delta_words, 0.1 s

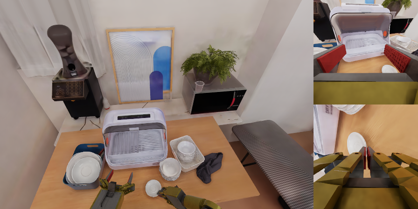R 22 859 283, -48 78 39, 61 62 -49, 3. L -155 684 312, 14 35 93, 99 -1 -15, 83. Base. Camera 898, 0 66 76, 100 0 0

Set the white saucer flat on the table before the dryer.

R down 9 near 1 tipaway 0 close 3 L right 0 B500500500
